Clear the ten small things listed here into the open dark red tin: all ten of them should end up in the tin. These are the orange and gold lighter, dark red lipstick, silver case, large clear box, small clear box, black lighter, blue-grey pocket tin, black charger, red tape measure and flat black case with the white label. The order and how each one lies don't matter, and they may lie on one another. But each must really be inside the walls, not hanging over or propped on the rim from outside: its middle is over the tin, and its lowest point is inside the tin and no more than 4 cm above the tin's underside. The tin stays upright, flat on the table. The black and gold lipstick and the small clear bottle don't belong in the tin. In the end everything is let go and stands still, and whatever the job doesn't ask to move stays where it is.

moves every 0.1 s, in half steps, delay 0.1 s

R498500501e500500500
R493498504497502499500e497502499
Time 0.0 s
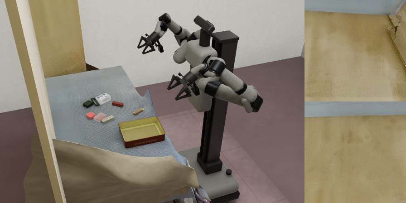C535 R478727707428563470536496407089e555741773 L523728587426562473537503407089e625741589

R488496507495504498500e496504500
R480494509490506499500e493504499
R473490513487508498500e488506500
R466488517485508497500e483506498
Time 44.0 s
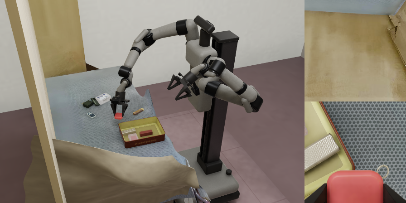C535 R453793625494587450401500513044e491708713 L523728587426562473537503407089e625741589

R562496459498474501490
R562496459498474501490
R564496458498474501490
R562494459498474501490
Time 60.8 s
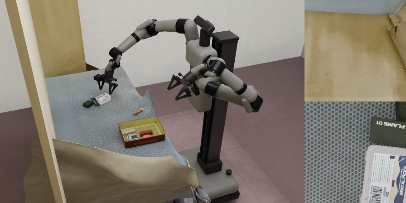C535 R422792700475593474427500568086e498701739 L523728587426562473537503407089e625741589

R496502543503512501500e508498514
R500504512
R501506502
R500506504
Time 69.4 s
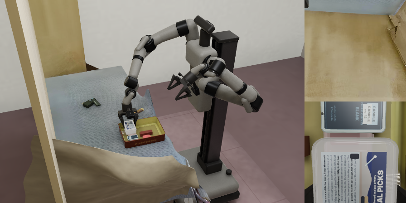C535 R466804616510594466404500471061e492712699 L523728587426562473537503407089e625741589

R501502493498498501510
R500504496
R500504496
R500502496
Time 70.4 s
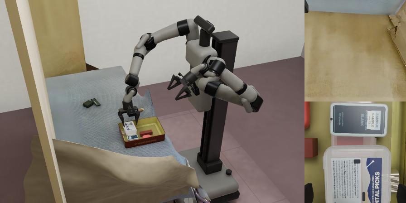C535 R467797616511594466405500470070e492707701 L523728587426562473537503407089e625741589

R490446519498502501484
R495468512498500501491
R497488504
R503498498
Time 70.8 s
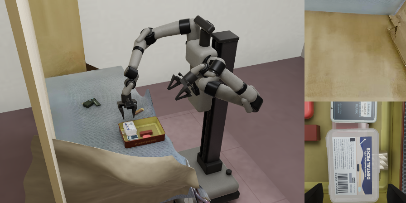C535 R465790619509594466404498471053e492702704 L523728587426562473537503407089e625741589

R506500494
R506500494
R504500495
R505500497
R505500497
R504500495
R504500495
R504500495
R503500496
R503500496
R496500497e500502500
R477500504500496504500e499502503
R449500515500492512500e499504507
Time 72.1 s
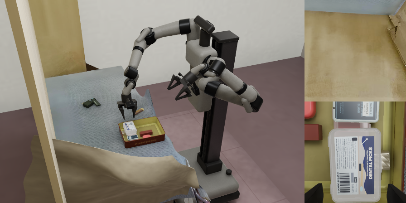C535 R464791620509594467405499470053e492702705 L523728587426562473537503407089e625741589

R422500525498490517500e498506513
R403504544502488520500e498506517
R394510565507484521500e497508520
R394514584514482522500e496510523
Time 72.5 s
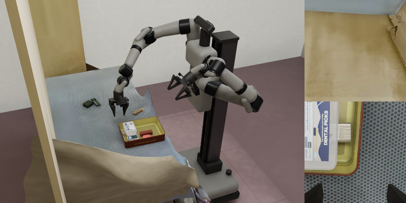C535 R446790628498595469410485460053e492702707 L523728587426562473537503407089e625741589

R396516601522480522500e496512523
R402516616529478518500e496512523
R414520630533480514500e498512522
R424520638536482512500e498510522
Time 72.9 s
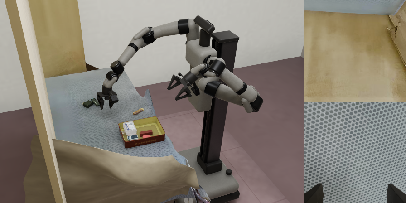C535 R425792650487598486420482443053e491704712 L523728587426562473537503407089e625741589

R438518640539484508500e500510521
R452514632539486504500e498510517
R465510613533490502500e499508514
R478510588525494500500e499508510
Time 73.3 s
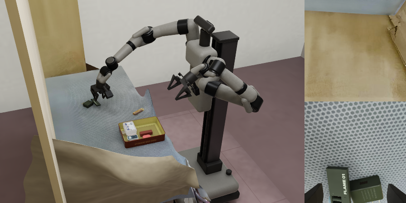C535 R413793677482598511427494432053e491704715 L523728587426562473537503407089e625741589

R489510554515496498500e498506505
R498508522506496499500e499506503
R502506503
R502506503
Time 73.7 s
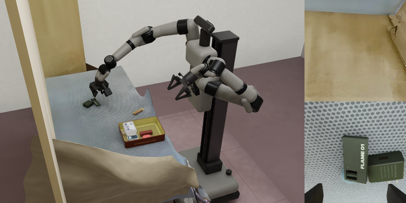C535 R412793684482597517428498431053e491705716 L523728587426562473537503407089e625741589

R503506501
R503506501
R503506501
R503506501
R503506501
R503506501
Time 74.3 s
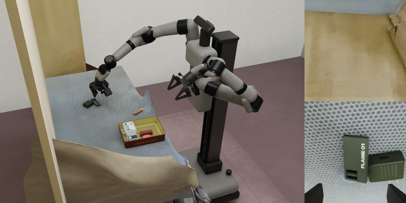C535 R412794684482597517428499431053e491705716 L523728587426562473537503407089e625741589

hold
hold
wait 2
R496524500
R492546502502502499500
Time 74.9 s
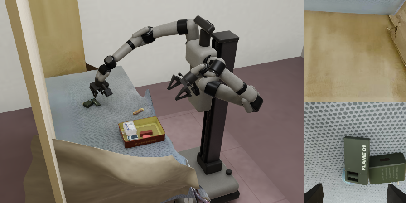C535 R411795684482597517428499430053e491707715 L523728587426562473537503407089e625741589

R492568507
R494574497
R495562496
R496552500
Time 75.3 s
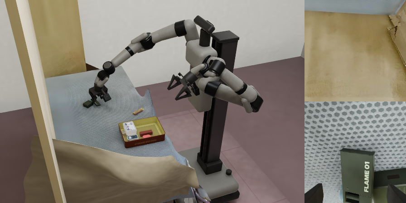C535 R409808687483597519427500431053e490714711 L523728587426562473537503407089e625741589

R496538500
R497530499
R500518496500500500460
R501506493500500500460
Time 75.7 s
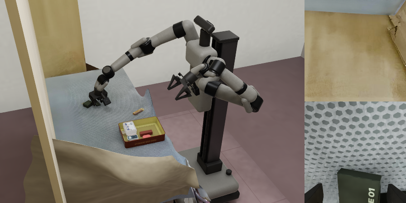C535 R408814688483597519427501431038e490719707 L523728587426562473537503407089e625741589

R500500491498498501462
R498500497498500501468
R498500497498500501468
R498500497498500501468
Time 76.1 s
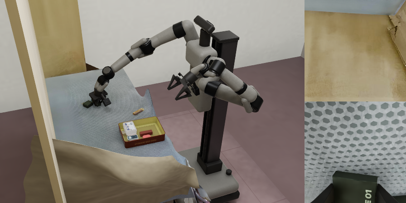C535 R408814687483597519427500431033e490719707 L523728587426562473537503407089e625741589

R499486498
R498472497
R498452497
R491430500
R491422500
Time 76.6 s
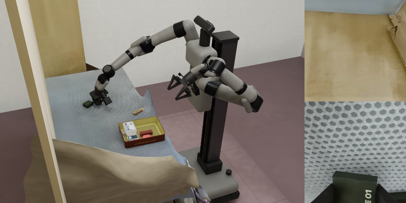C535 R410808686484597517429501430033e490715710 L523728587426562473537503407089e625741589

R496424500
R508434489
R516440480
R510464485
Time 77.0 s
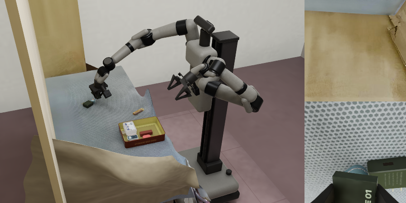C535 R412795684483597518428500430033e491707714 L523728587426562473537503407089e625741589

R500482496
R497496504
R499498503
hold
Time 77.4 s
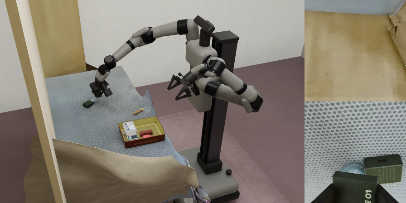C535 R412793683483597517429500430033e492704716 L523728587426562473537503407089e625741589

hold
R521496488501494497490
R544496476499484494490
R557492462498478492490
R556488460497476495490
R556488460497476495490
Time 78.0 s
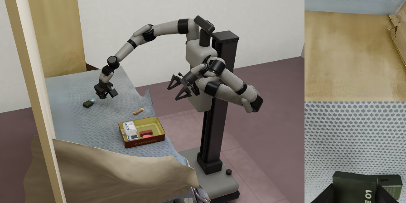C535 R423794677485598516439503421033e493702719 L523728587426562473537503407089e625741589

R557490459496476493490
R556490457496476493490
R557492459494476494490
R559494458494476494490
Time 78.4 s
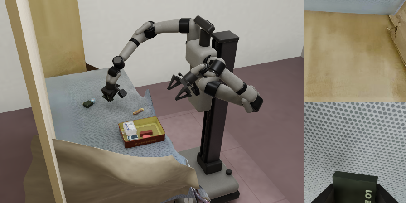C535 R435793669488599511453505412033e494698721 L523728587426562473537503407089e625741589

R560494460496476493490
R559494458496476493490
R559494458496476493490
R559496458498476492490
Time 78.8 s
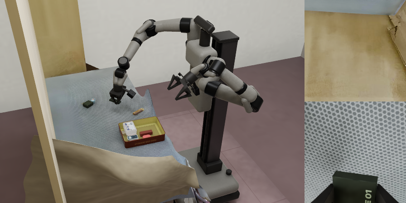C535 R447793661492599508469505405033e495696721 L523728587426562473537503407089e625741589

R561496457496476493490
R563496456496476493490
R565496452496474493490
R563496453496474493490
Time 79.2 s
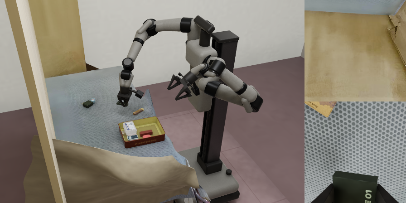C535 R459793654497600505484505401033e495695720 L523728587426562473537503407089e625741589

R564496455496474493490
R563498456499474494490
R562498454497472495490
R564496455496472493490
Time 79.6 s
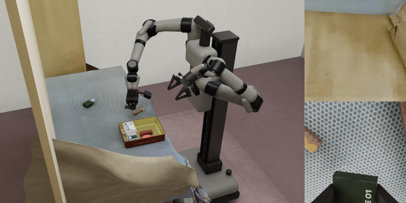C535 R472792645502600504502503400033e495695717 L523728587426562473537503407089e625741589

R565498457498474492490
R563500456499474494490
R567504456498472492490
R566510459498474492490
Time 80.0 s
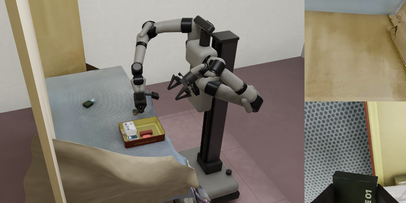C535 R484793637506600503520502402033e494696712 L523728587426562473537503407089e625741589

R565516460497478495490
R563528461498486497490
R560540464499494498490
R543556474
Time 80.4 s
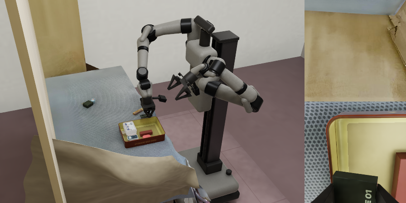C535 R495797630508600503528500404033e493701706 L523728587426562473537503407089e625741589

R531566485
R513562490
R503554494
R502540495
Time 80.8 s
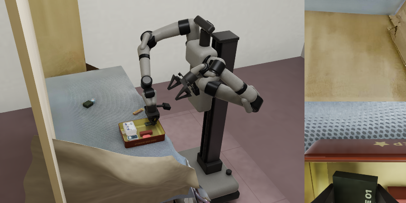C535 R499809628509600503530500404033e492708702 L523728587426562473537503407089e625741589

R503532496
R500518496498500501514
R500508496498500501510
R500502496498500501509
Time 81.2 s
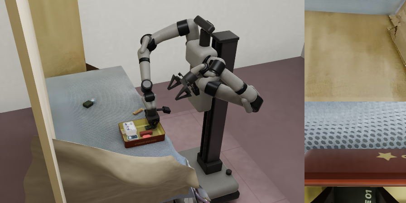C535 R499813628509600503530500404040e492711701 L523728587426562473537503407089e625741589

R500502496
R498502497
hold
R498484497
R498468497
R501452497
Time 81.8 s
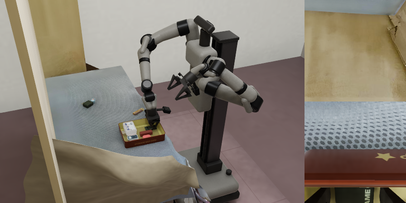C535 R500811628509600503530500405041e492709701 L523728587426562473537503407089e625741589

R495442498
R494438497
R495440498
R495444498500500500508
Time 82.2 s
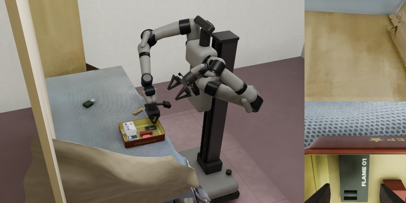C535 R499800628509600503529500404041e493703703 L523728587426562473537503407089e625741589

R492444498500500500508
R495466498500500500505
R500486500
R505498502
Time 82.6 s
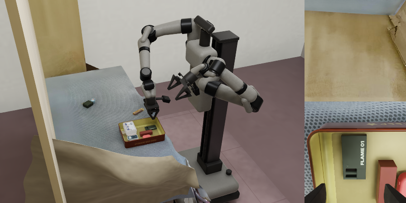C535 R498793627508600502529500404048e493699705 L523728587426562473537503407089e625741589

R503498501
hold
hold
R493498504498496501500e500496504
R470502516492490507500e501492518
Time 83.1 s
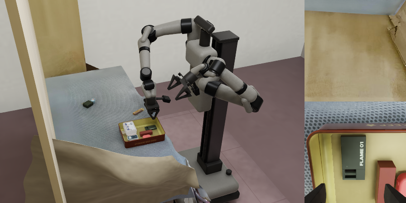C535 R498793628509600503530500405048e494698706 L523728587426562473537503407089e625741589

R441506537486480512500e504484537
R421510569488472516500e508478551
R418510596492468514500e511476560
R421506617496466509500e514474563
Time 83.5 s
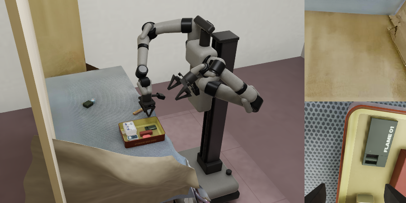C535 R487795639501600494550494413048e495695714 L523728587426562473537503407089e625741589

R434504633503468505500e519472563
R452500632510474501500e518476554
R469496609511482499500e517482543
R482496570506490499500e512488525
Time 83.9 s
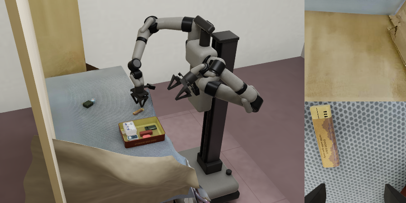C535 R477795664501600499566498425048e498691724 L523728587426562473537503407089e625741589

R491498530e506494510
R495498507
hold
hold
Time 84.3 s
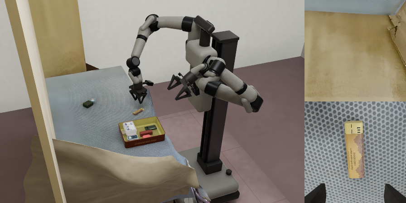C535 R476796668501600500567499425048e498691726 L523728587426562473537503407089e625741589

hold
R496522497500496500500
R495544496500492500500
R503564496499492498500
R509572495498492497500
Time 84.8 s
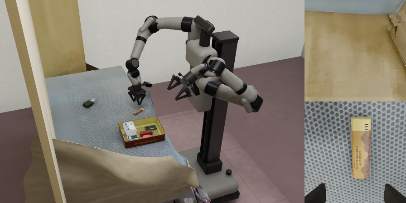C535 R474801668500600500570500429048e497694725 L523728587426562473537503407089e625741589

R507564496
R508556498
R507542496
R505534497
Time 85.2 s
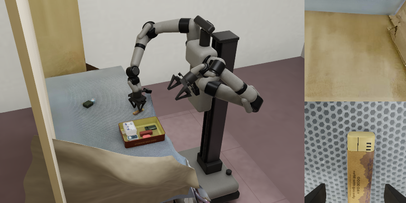C535 R474812668501600500571499430048e495701723 L523728587426562473537503407089e625741589

R505520497500500500460
R503510498500500500460
R502506499500500500466
R502504499500500500481
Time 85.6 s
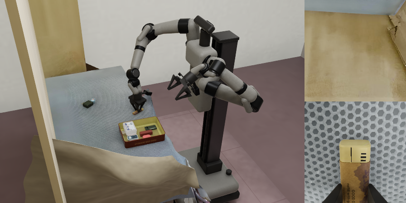C535 R475814668501600500571499430020e494702722 L523728587426562473537503407089e625741589

R502504499500500500481
R502506499500500500481
R502486499
R502466499
R503446496
R498436501
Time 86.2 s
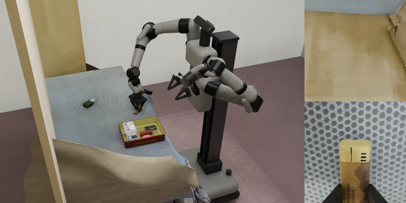C535 R476809668501600500572499430020e495699723 L523728587426562473537503407089e625741589

R499436498
R501436493
R503442476
R502450467
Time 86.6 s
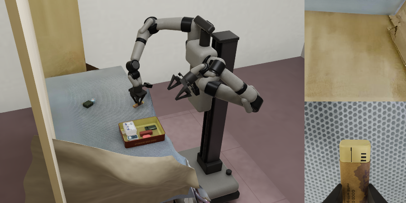C535 R475797667501600501571500430020e497692724 L523728587426562473537503407089e625741589

R505474476
R507490487
R505500497
R505500497
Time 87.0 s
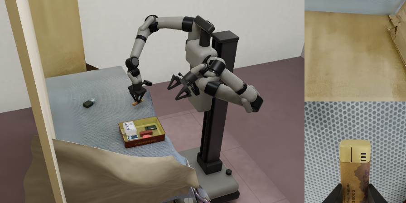C535 R475794664501600500571500430020e498690723 L523728587426562473537503407089e625741589

R505500497
R505500497
R506500499
R503500498
R503500498
hold
R511498475499510498490
R522496453499518498490
R526496435498522501490
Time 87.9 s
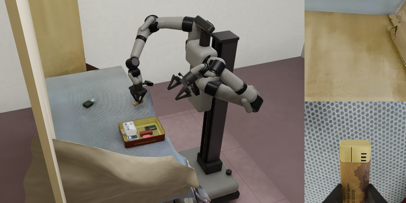C535 R478793660503600500566499425020e497690721 L523728587426562473537503407089e625741589

R526496435499522503490
R529496433500522500490
R531496432500522500490
R529500433500524500490
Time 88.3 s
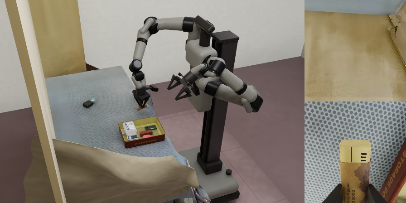C535 R483793648502600501553500415020e496691715 L523728587426562473537503407089e625741589

R531498432498524501490
R531504432498524501490
R535512435499522498490
R533528440501518497490
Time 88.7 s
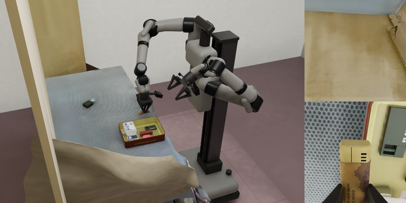C535 R488793635500600500537500407020e495693708 L523728587426562473537503407089e625741589

R527540446499516498490
R518554463499510498490
R514562476
R507558487
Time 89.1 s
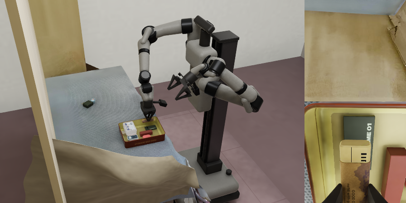C535 R492802626501600499531499405020e494700701 L523728587426562473537503407089e625741589

R503554496
R499542498
R499532498
R501518497498500501514
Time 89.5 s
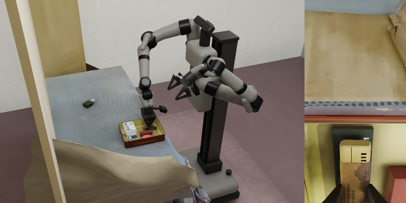C535 R493810625502600500531499405020e493706699 L523728587426562473537503407089e625741589

R499510498498500501511
R495504498498502501509
R495504498
R496504500
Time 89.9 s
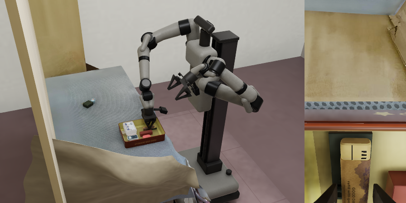C535 R493810625502600499531499405029e493706699 L523728587426562473537503407089e625741589

R496504500
R497482499
R497460499
R498442501
R490430499
R491432500501502502540
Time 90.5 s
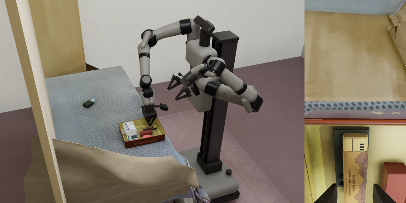C535 R493801625502600499530499405029e494701700 L523728587426562473537503407089e625741589

R495436503501500502540
R497462502500500500540
R497486502500500500522
R499500503500502500510
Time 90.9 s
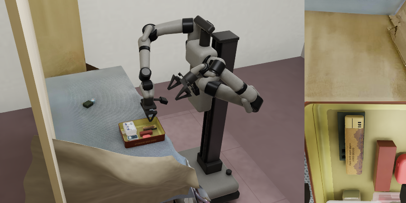C535 R492793625501600499531499405083e495696702 L523728587426562473537503407089e625741589

hold
hold
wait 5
R493500499499504498500e498502501
R476498495497516495500e498504505
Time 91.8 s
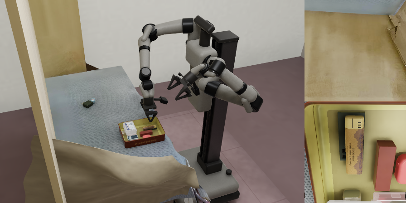C535 R493793625502600499530499405084e494696703 L523728587426562473537503407089e625741589

R451496490492532490500e496508509
R418492488486552487500e493512516
R395494492481566483500e491518521
R373494502480578481500e490522524
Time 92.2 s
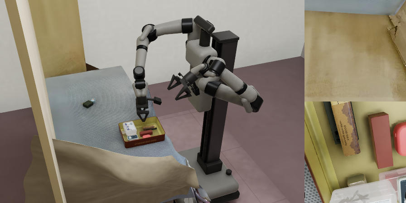C535 R479791623510599488497489401084e494698705 L523728587426562473537503407089e625741589

R352494518479586479500e491526525
R336496538477594479500e490526528
R323502564476600477500e491528530
R320508595476602477500e492530532
